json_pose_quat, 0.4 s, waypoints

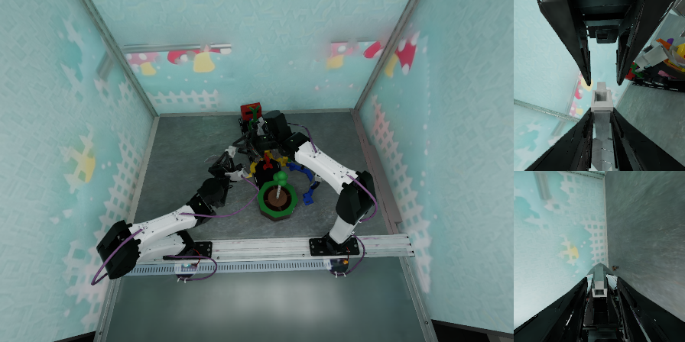R 325 75 277, 14 90 -41, -5 -41 -91, 39. L 296 116 264, 99 -16 2, -4 -39 -92, 22. Camera -148 6 953, 48 0 -88, -2 -100 -1
{"right": {"position": [0.325, 0.075, 0.277], "rotation": [0.541, -0.838, 0.059, -0.043], "gripper": 0.039}, "left": {"position": [0.296, 0.116, 0.264], "rotation": [0.345, -0.553, 0.429, -0.626], "gripper": 0.022}}

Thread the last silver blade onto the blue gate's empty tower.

{"right": {"position": [0.331, 0.098, 0.270], "rotation": [0.547, -0.833, 0.062, -0.053], "gripper": 0.038}, "left": {"gripper": 0.000}}
